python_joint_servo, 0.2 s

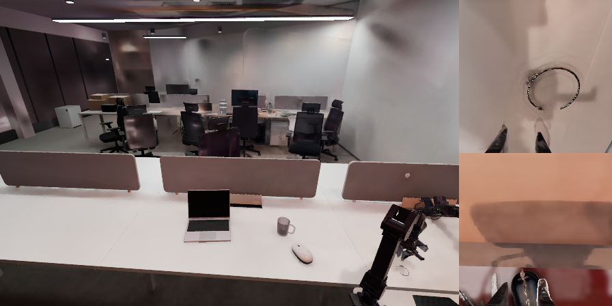R joints -12 164 149 -25 -10 -7, 695 -409 -15, 74 3 -67, 3 -100 -1, 20. L joints -52 101 75 -64 -2 27, 197 59 68, -2 2 -100, -98 -18 1, 19. Camera -681 869 976, 92 7 -38, 8 -100 0
right.servo_j([-0.202, 2.859, 2.597, -0.444, -0.172, -0.125])
right.gripper.move(0.020)
left.servo_j([-0.908, 1.762, 1.315, -1.122, -0.040, 0.478])
left.gripper.move(0.019)

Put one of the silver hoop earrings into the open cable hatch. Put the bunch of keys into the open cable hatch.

right.servo_j([-0.208, 2.864, 2.619, -0.476, -0.149, -0.120])
left.servo_j([-0.911, 1.771, 1.304, -1.102, -0.040, 0.477])
left.gripper.move(0.020)
